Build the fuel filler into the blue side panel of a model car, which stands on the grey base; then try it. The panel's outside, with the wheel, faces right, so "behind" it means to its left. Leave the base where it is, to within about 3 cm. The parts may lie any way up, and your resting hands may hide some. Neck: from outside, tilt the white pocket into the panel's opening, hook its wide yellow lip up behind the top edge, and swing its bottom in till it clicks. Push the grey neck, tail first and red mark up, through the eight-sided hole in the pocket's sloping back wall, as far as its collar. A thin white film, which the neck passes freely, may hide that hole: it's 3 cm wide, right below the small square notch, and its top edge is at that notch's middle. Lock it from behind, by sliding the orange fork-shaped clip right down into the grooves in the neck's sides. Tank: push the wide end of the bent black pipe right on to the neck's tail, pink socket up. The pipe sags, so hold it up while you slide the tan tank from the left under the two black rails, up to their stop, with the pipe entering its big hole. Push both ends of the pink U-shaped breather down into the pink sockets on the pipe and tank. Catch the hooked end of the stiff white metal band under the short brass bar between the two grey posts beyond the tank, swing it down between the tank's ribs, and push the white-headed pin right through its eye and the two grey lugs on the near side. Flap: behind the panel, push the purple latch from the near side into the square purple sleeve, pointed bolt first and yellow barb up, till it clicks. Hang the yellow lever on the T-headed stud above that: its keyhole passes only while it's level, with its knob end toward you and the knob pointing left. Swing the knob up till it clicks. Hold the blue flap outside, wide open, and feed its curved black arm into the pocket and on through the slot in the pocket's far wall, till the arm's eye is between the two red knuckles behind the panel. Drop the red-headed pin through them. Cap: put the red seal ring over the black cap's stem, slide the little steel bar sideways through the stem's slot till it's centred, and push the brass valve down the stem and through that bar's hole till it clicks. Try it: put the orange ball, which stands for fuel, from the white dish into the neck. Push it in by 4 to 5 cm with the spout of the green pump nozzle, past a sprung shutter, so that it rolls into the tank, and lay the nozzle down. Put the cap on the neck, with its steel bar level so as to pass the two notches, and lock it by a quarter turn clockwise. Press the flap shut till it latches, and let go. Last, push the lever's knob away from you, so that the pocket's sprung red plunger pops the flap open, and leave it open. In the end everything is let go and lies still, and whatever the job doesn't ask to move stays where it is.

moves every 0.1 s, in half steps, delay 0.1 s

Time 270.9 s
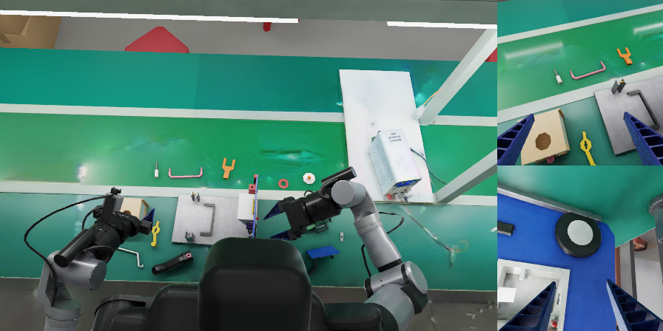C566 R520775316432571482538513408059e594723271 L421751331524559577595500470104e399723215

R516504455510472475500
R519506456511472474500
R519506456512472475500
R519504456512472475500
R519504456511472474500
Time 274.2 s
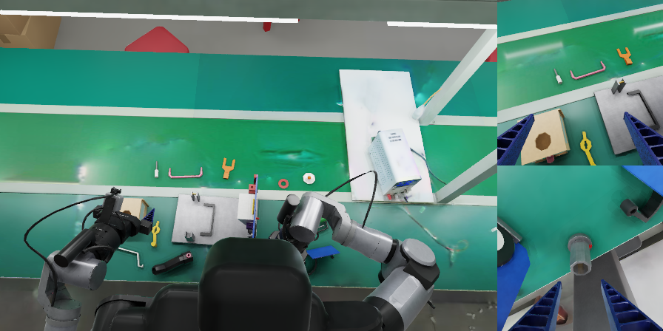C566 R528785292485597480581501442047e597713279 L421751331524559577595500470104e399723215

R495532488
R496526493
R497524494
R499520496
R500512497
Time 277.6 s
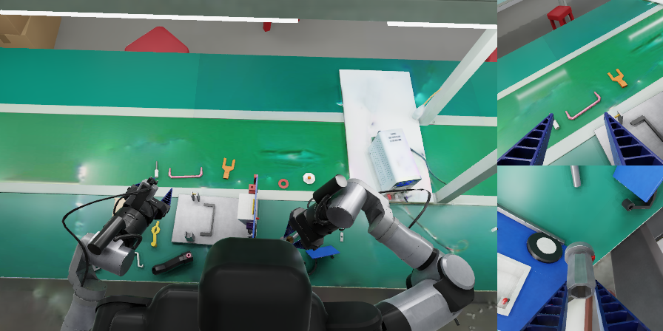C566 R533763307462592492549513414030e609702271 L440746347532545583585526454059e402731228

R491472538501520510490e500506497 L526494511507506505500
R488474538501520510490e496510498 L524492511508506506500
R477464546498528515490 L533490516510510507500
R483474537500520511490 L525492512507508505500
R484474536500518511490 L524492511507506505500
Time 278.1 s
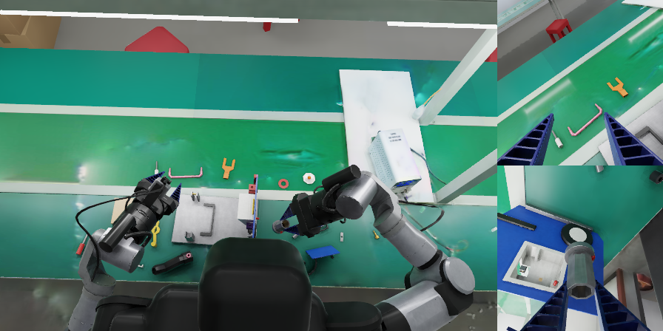C566 R529756317451587500529516406030e609703271 L448744350536541584580534450059e403733232

R475464550496526517490 L532490514512508508500
R483472537500518511490 L525490510510508505500
R484474536498518513490 L525492507507508505500
R477464549496526517490 L533488513510508507500
R486474538498518513490 L527492508507506505500
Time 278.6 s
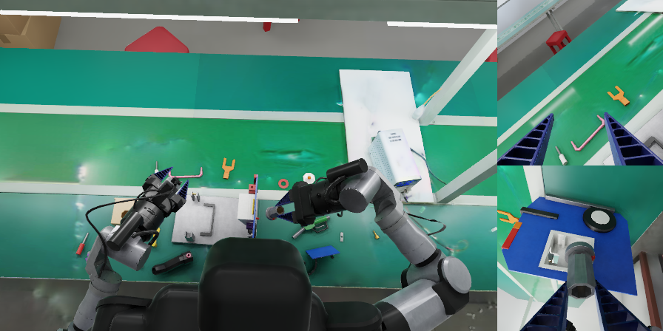C566 R523748328441580508506515401030e608704272 L455741353539536585574543448059e404734235

R484472536498518513490 L525492507507508505500
R475462550495526518490 L532488508511510509500
R484472536498516513490 L524490508508506506500
R486472538497518514490 L527492505508506503500
R478462550493526520490 L535488509512508508500
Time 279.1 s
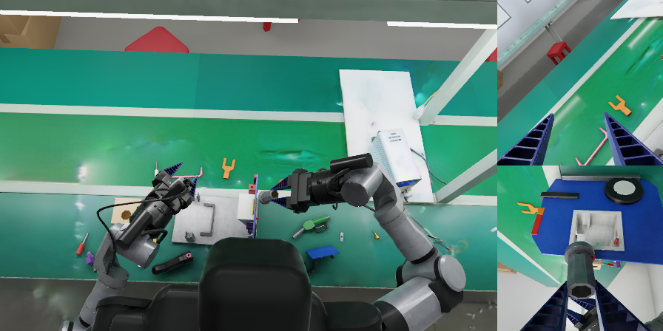C566 R519742337434573516488510401030e606706274 L461739355542531585568551447059e406736238

R484472536498516513490 L524492505507506505500
R480476535498516513490 L525490504507508505500
R468470548493524520490 L532488506511510509500
R479476536497516514490 L525490504507506505500
R473484533498514513490 L523492501507506505500
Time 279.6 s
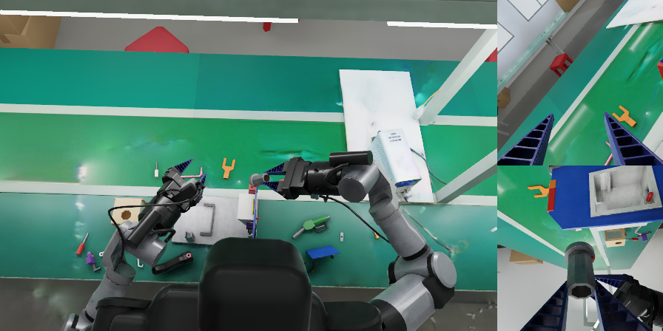C566 R513735346428564525470503405030e602709276 L468736356547527584561559447059e407737241

R457482545495520518490 L530490503510508507500
R462486535495514515490 L525492504508506506500
R459492535497514514490 L524490502508506503500
R447494540494518517490 L525490501510508505500
R446494533494514517490 L525490501508506506500
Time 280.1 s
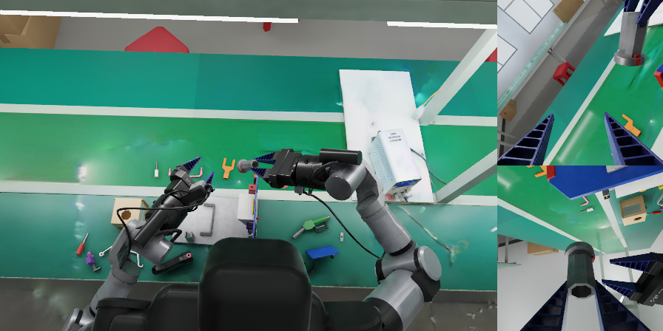C566 R502732356423555534455492411030e596713280 L475733356551523583555566449059e408737244

R471496521497508508490 L514496501504504504500
R475498517498506507490 L514496501504504502500
R471496521498508510490e471518507 L514496501504504502500
R471498519497508508490 L514496501503502503500
R481496518498506507490 L511496500503502503500
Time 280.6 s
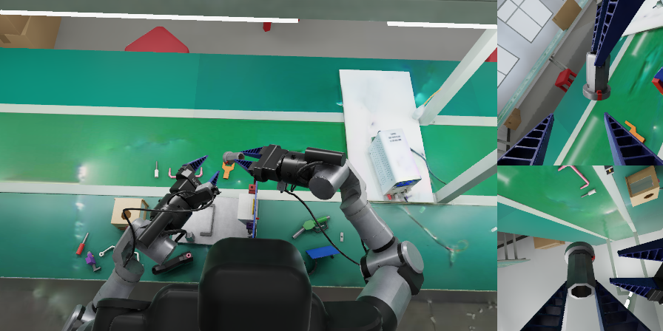C566 R494732361422549538450485415030e590718282 L478732357552521583551569450059e409738245

R485496514498504504490 L510496499504504502500
R485498511498504504490 L507496499
R487496509 L506498500
R490500507500502503490 L506498500
R491498508500504503490 L506498500501502501500
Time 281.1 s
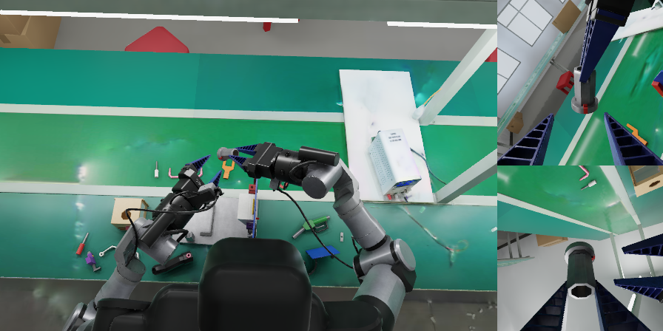C566 R490731364421547540448483416030e586719283 L480732356553520582550571450059e409738246

R493500507 L506498500
R491500505500502503490 L504498499
R493498507 L503498500501500501500
R496498504
hold
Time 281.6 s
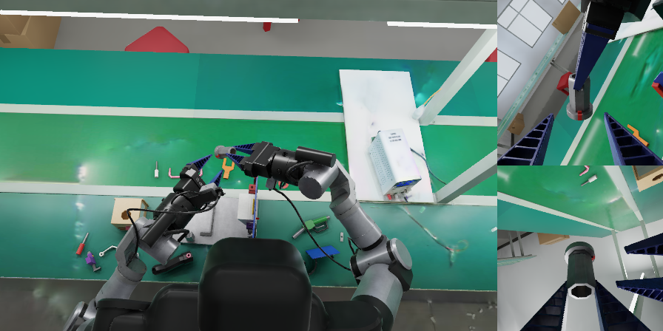C566 R489731365421546541447481417030e585720284 L481731356554520582549572450059e410738247

hold
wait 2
L513504518503502500487
L521508532503502500487
L520508533503500500493
L516506526
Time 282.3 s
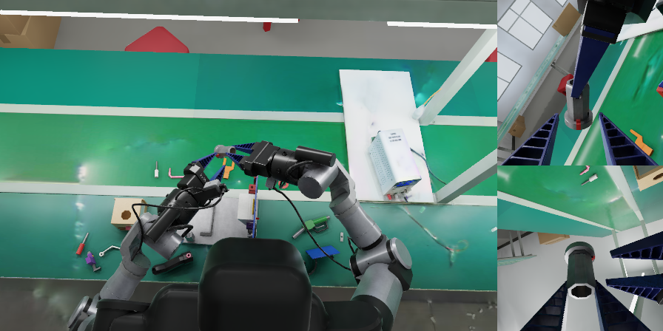C566 R488731365421546541447482417030e585720284 L484732361554518582548573452047e412739251

L515506522
L511504517
L508504512
L507504510
L507504510
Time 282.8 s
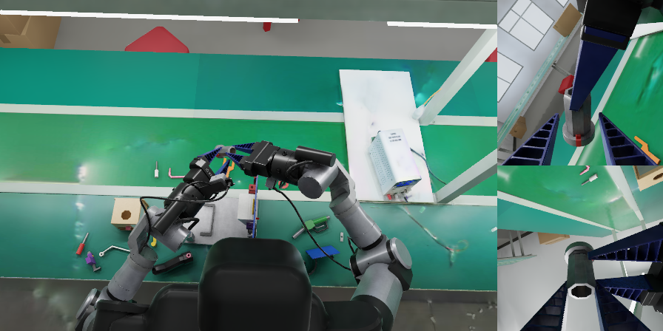C566 R488731365421546541447482417030e585720284 L487733365554518582549573452047e415740255

L504502510
L504502510
L505502509
L505502509
L503502506500500500460
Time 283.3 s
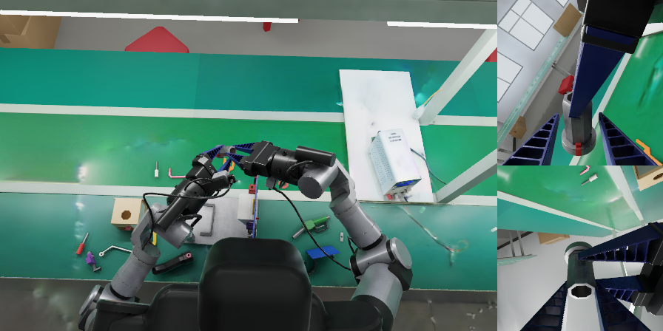C566 R488731365421546541447482417030e585720284 L488733367554518582549573452047e416740257

L501502501500500500460
L500502500500500500468
L500502500500500500471
L500502500500500500471
L500502500500500500471
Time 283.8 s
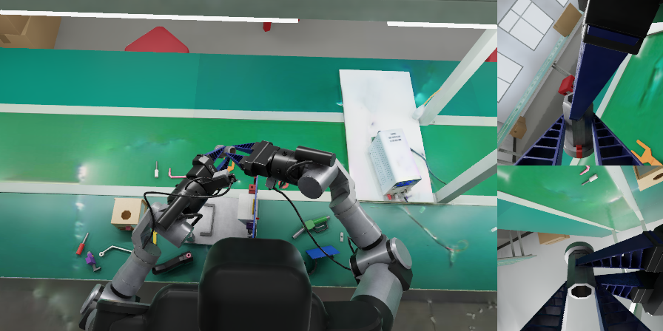C566 R489731365421546541447482417030e585720284 L489733368554518582549573452030e417740257

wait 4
R500500500499500501517
R500500500499500501517
R500500500500500500514
hold
hold
hold
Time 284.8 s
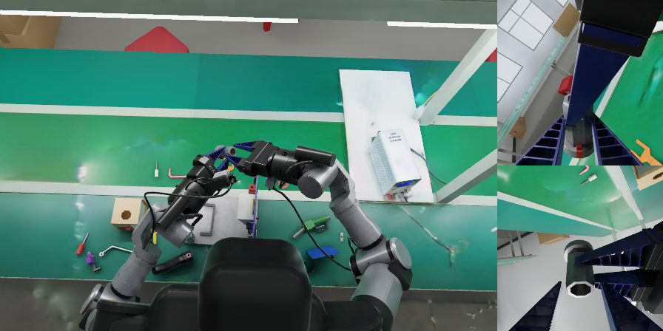C566 R488731365421546541447481418046e586719283 L489734368554518582548573452030e417740257

hold
R525486488
R546474477
R551472475503502497525
R543476476506500495525
R525486485513500491512 L492500500488504490490
R509496495519502488500 L483500502477506478490
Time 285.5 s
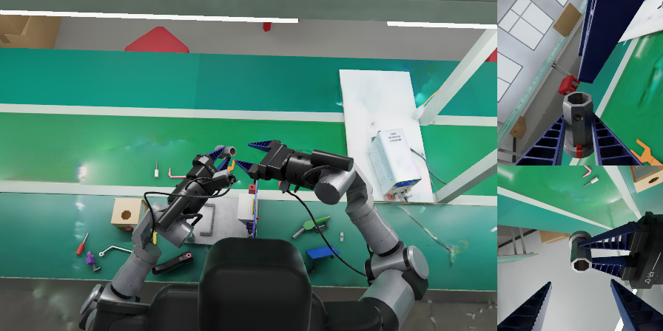C566 R499725361423547544445488417070e593717279 L489734367557520580551569448030e414739258

R503502494520500487500 L474500507476504476490
R506506492519500485500 L476504506476506476490
R512508492518500487500 L479504506474506478490
R512508489519500488500 L480504508473504479490
R522512488520500487500 L490502504471502478490
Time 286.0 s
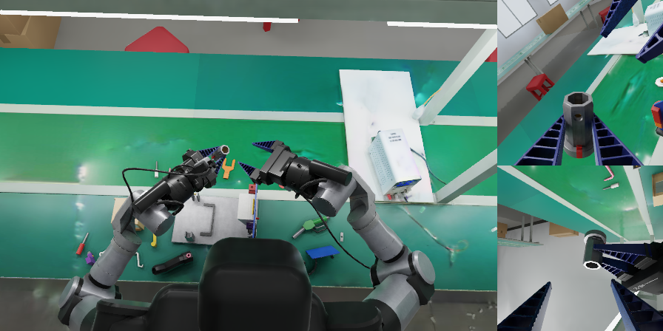C566 R502725360430546554444511418070e597717275 L484734368566524571560540431030e405732263

R526512484519498485500 L493504504470502479490
R532512487519500485500 L503504503470502482490
R532510487520502487500e516510461 L505504506470500482490
R532512484518502487500e514510460 L517502504470500482490
R532510484518500487500 L521504502467498484490
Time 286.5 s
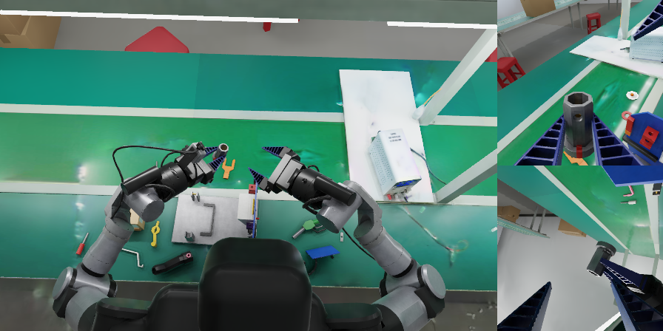C566 R510728357436545563446533422070e602718266 L485736368572531562564507423030e404728269

R535510487520500487500 L525502501467500484490
R535512487520502487500 L525502501467500484490
R533512486518502487500 L524504502467496484490
R532510484518500487500 L525502501467496484490
R533510486520500487500 L524504500465496486490
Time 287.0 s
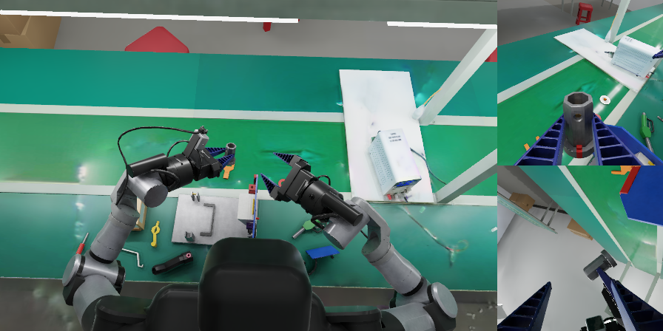C566 R519730354442540571452553431070e606718256 L492736367576538552563473428030e409727277

R533512486520500487500 L524504502467494487490
R533514486518502487500 L525504501467494487490
R533512486518502487500 L527504500465492489490
R533510486520500487500 L527504500465490491490
R536512486519500485500 L527502500468492492490
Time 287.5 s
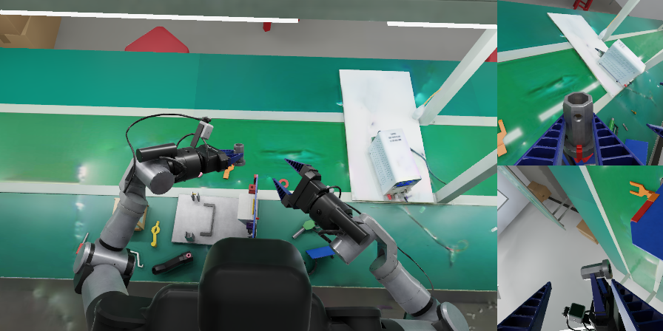C566 R527732351447532579459572444070e609717244 L499737367577545545563444446030e415725284

R536514486518502487500e501500453 L527504500466490493490
R533512486519502488500e498502453 L527506500464488493490
R532512487519502488500 L531504499466488493490
R535514487518502487500 L531504499466488493490
R535514487518502487500 L540504499468488494490
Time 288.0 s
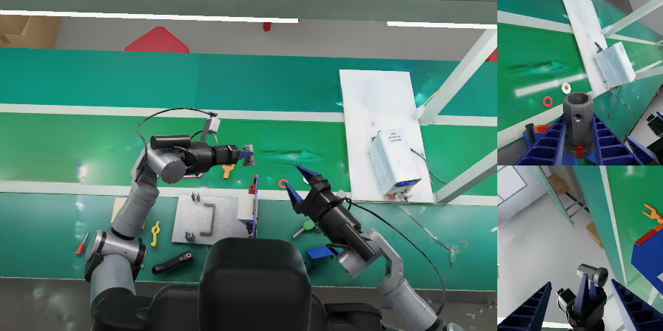C566 R536734348452523584468585459070e609716234 L507738367577552537563426475030e422723291

R533514489519502485500 L545504499468486494490
R526512493519502485500 L557504497468484494490
R519508494518502487500 L560506497468482494490
R512506495516502488500 L563504494472484496490
R509506498513502491500 L555504495476486498490
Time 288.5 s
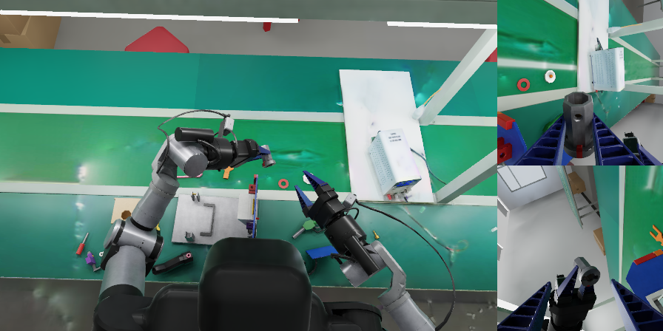C566 R541736346455514588480595475070e608717227 L521739367574559533560420508030e433721296

R504506499510502493500 L547502495482488498490
R501506499504500496500 L523504498490494501490
R500504497504500496500 L520504498492496500490e504484513
R501504499506500495500 L523504501489494500490e504482513
R501504499506500497500 L521504500492494500490
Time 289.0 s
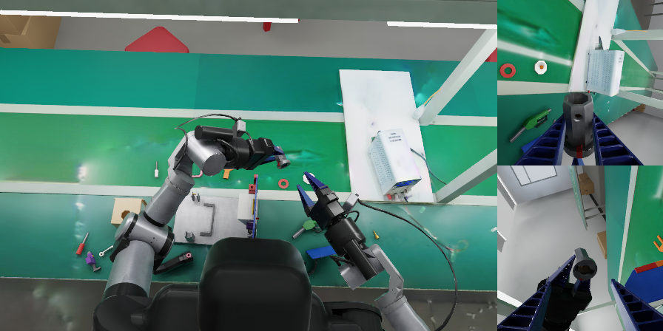C566 R542736346456509590485597483070e605719225 L529739366573562531558421522030e439718299

R499504499503500497500 L518502499492494500490
R499506499503500497500 L514502498494496500490
R497504497 L511500500496498501490
R500506497501500499500 L510502499494498500490e495486510
R500504497 L510502499e493486510
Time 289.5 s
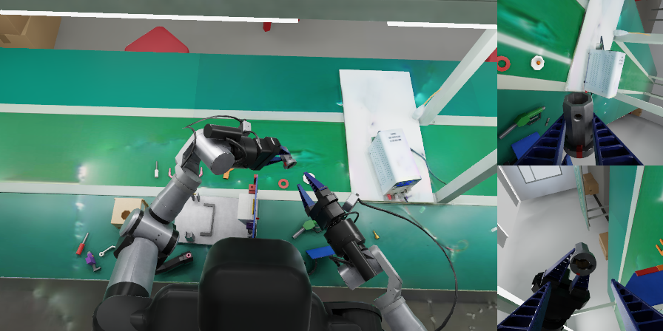C566 R542736346457507590487598486070e605720225 L534739365572562530556422529030e442716300

R499504499501500499500 L506506503499496501490
L508502500496496501490
R500502500503500497500 L507500499
hold
L499504499e491494502
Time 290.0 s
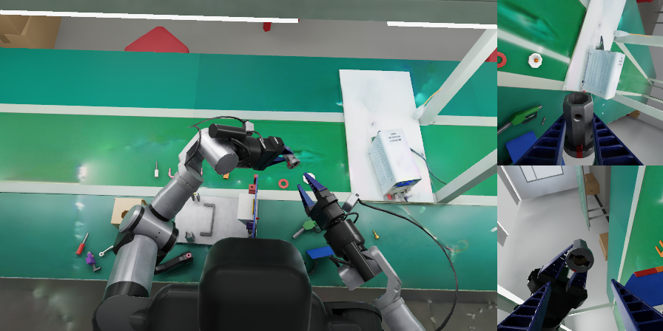C566 R542736346457506590488598487070e604720224 L535739366571563530556423531030e442715302

Le491494502
hold
hold
hold
hold
R492502518500500500485
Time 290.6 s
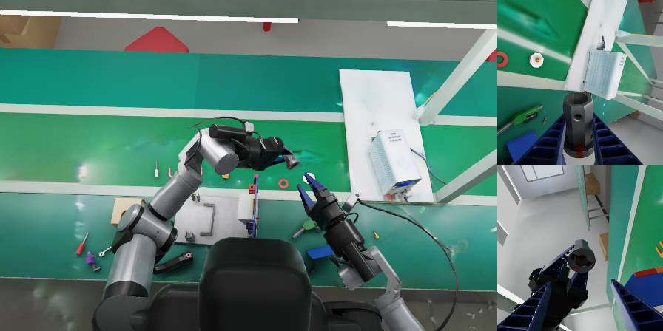C566 R542736346457506590489599488070e604721226 L535740365571564530556423531030e441714302

R484504533500500500485
R483502535501498501492
R486502529
R489502524
R491500519
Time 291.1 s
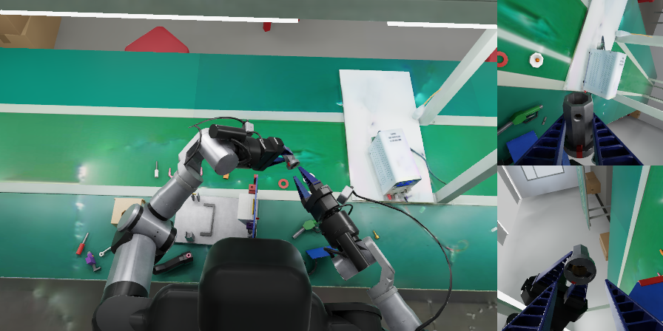C566 R539737353456506590488599488055e602724232 L535740365571564530556423531030e441714302

R492500515
R494500511
R494500511
R495500513
R495498513
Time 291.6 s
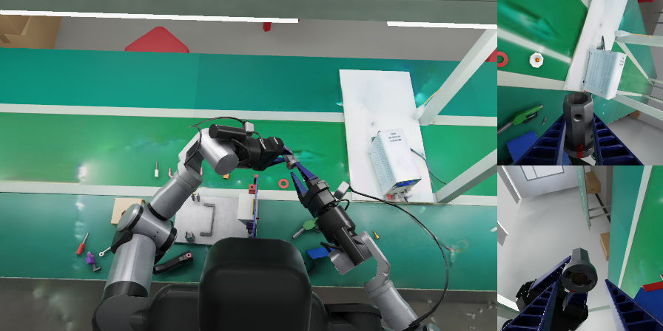C566 R537738356456506590488599488055e601726235 L535740365571564530556423531030e441714302

R495500513
R495500507499500501460
R499498501499500501460
R500498500500500500460
R500498500500500500460
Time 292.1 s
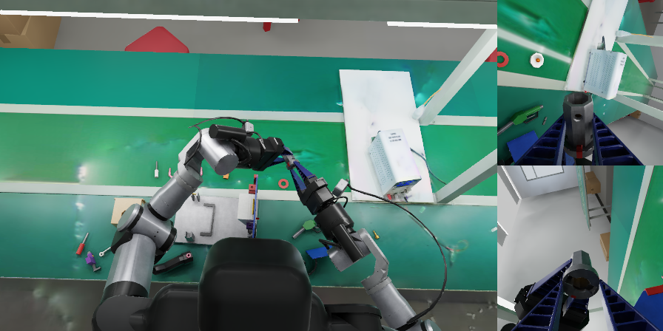C566 R536738358456506590488599488042e601726237 L535740365571564530556423531030e441714302

R500500500500500500460
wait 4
L501498501499500499517
L501498501499500499517
L500500500500500500514
L496508498
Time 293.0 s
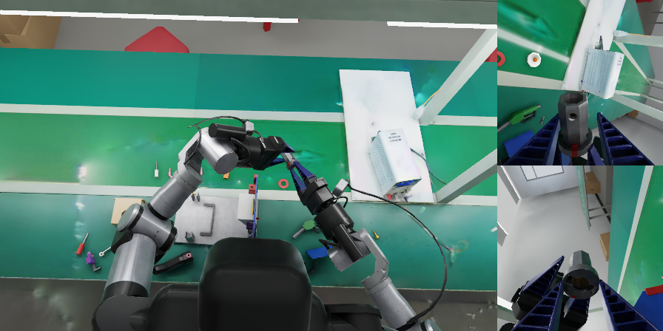C566 R536738358456506590488599488042e601726237 L535739366572563530555422531045e441714302

L497506500
L497504500
hold
L481484491
L460468483
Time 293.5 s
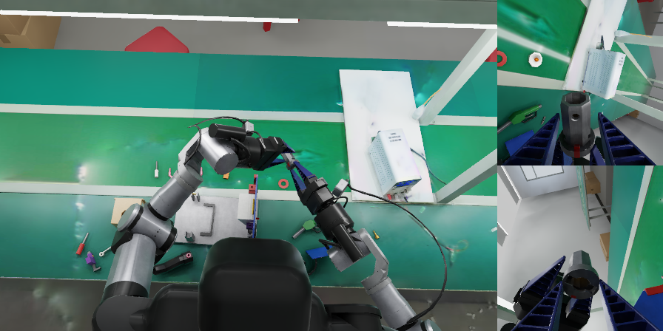C566 R536738358456506590488599488042e601726237 L534739365571564529556423532045e439714302

L453464484501500501500
L455470484503502503500
R500500500485502498490 L475482490
R500502500468502494490 L493494498
R494492497468498494490 L484522501504502510500
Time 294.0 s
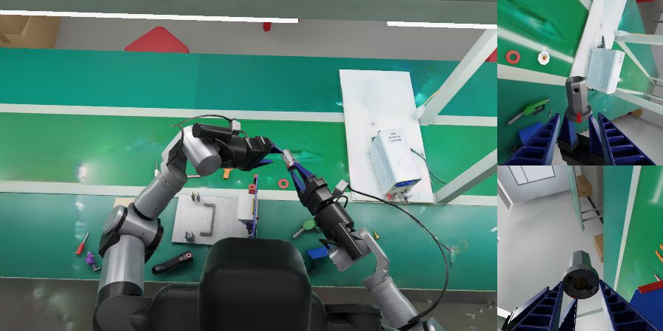C566 R537740358457519589489596475042e604722239 L525733362570564530557424530045e432713301

R493496493469496493490 L466544504508504520500
R491508484468492494490 L459552505509506522500
R487514474468488497490 L462552505509506522500
R489520470468486497490 L462554505507506523500
R487522468468486497490 L462554505507506523500
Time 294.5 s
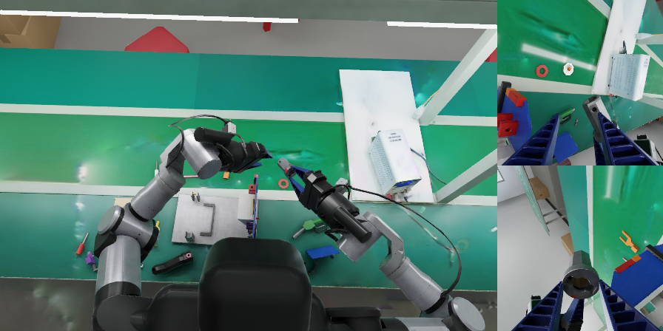C566 R534743352451546574495583445042e614706250 L516745363559574532572434520045e429713301

R489524470469486496490e517438542 L460554507507506523500
R489526470469484496490e507448540 L462554505507508523500
R490526471472484502490 L460554507507508523500
R493526471473484506490 L460554507507508523500
R491528470474484507490 L462552505507508523500
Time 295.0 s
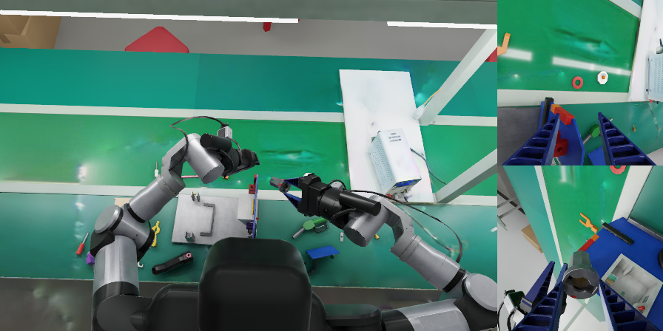C566 R530750342441564550505564424042e617694259 L506759365544583535586450510045e427713301

R491528470477482510490 L462552505507508523500
R489530467477480516490 L463552507506508521500
R491528470479482519490 L463552507506508521500
R491528470481482520490 L463550507506508521500
R490528468479480522490 L463550504505510523500
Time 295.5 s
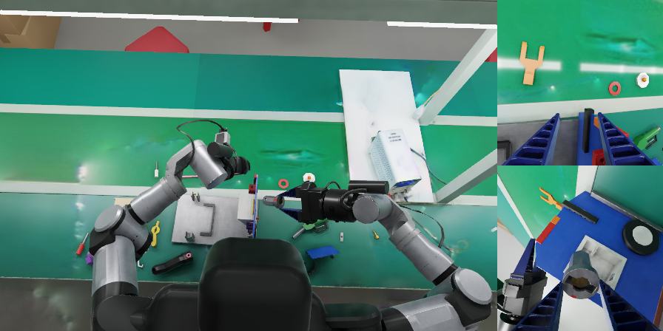C566 R526758332424561523513549414042e613702262 L496772367529588537595469499045e427714300

R493520477485482525490 L462550505506510524500e509512495
R495514486490486528490 L466548507507510523500e510514493
R499508496496490531490 L469550501503510521500
R499504501500492530490 L469546504503510519500
R501500507501498518490 L480528505502506511500
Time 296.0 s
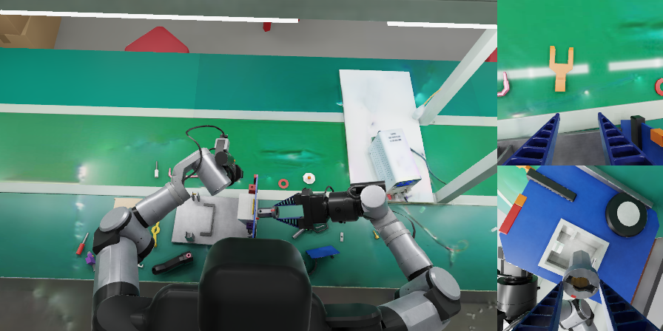C566 R524762327409540507514546413042e605714265 L486784369515590540599489488045e429716299

R488504508500500508490 L487518501502502509500
R477504505 L491516502502504509500
R474506502 L493516501501504507500
R479506500 L491512502
R482504501500498503490 L494508503500502503500
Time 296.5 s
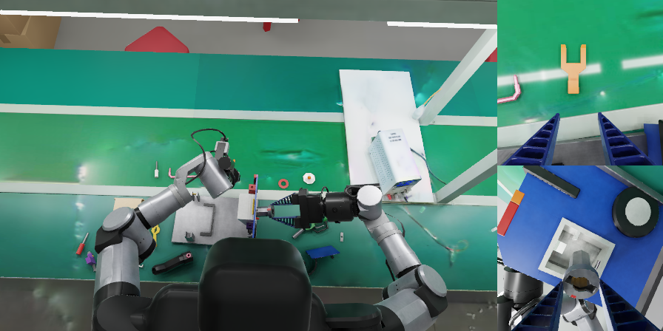C566 R520763329407537507512547412042e601719267 L484788369510591541599496486045e430716299

R486502499 L494508503501502504500
R490502501 L499506501
R490502501 L500504500
R489504500 L497506500500502503500
R489502500 L496506501
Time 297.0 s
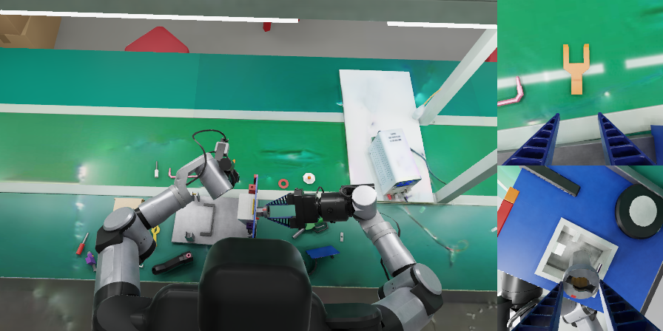C566 R517764329407536506512547412042e600720267 L482790369508591541599499484045e430716299

R490502501500500503490 L499504501
R493500501
hold
hold
hold
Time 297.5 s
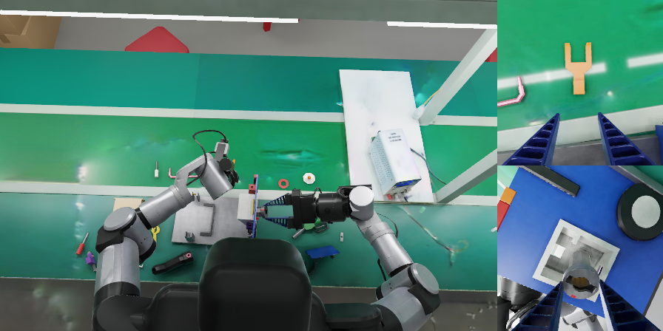C566 R516765329407535507511547412042e598721268 L482791369507591541599499484045e430716299

hold
R494498500
R490500501
R490500501
R492502500
R492502500
R492504500
R490504501
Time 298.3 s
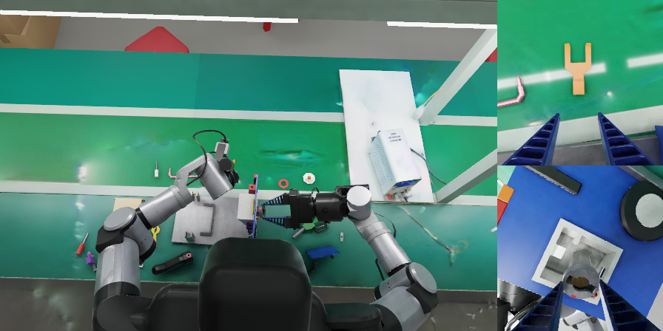C566 R514765329406535506511547412042e598722268 L482791369507591541599499484045e430716299

R489504500
R489504500
R492504500
R490504501
R489504502
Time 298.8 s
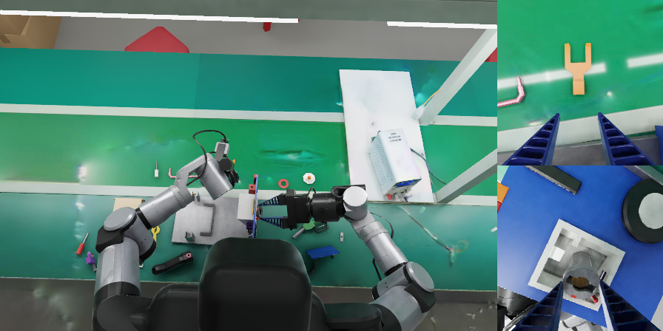C566 R511766329406535506511547412042e596722268 L482791369507591541599499484045e430716299

R487504501
R489504500
R489504500
R490504501
R496502501
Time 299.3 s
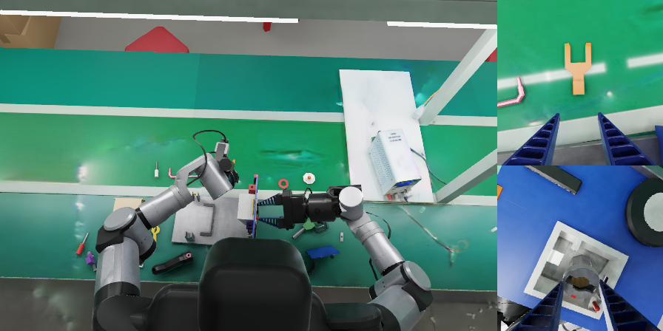C566 R509767329406535506511547412042e595723269 L482791369507591541599499484045e430716299

hold
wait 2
R500500500500500500514
R500500500500500500506
hold
hold
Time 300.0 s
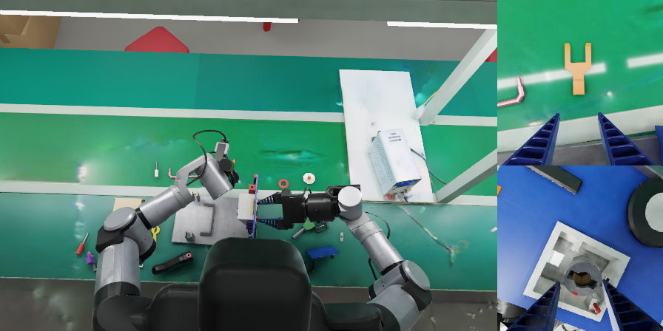C566 R508767329406535506511547412048e595723269 L482791369507591541599499484045e430716299

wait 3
R504498499
R510496499
R510496499
R510496499
R511496498
